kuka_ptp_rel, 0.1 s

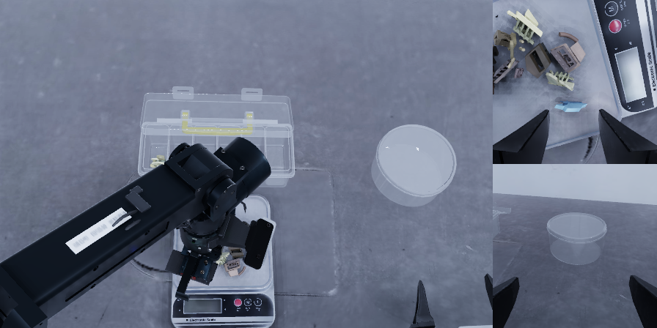R joints 0 1 1 -13 -5 -3, 238 -291 112, 97 8 -22, 9 -99 4, 88. L joints -43 115 98 -72 -1 64, 289 49 68, -1 2 -100, -96 28 2, 38. Camera 8 14 892, 46 -3 -89, 2 -100 4

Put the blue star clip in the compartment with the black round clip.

L: PTP_REL {A1 0.00, A2 0.10, A3 -0.62, A4 0.71, A5 0.00, A6 0.01}
L: GRIP(38.4)
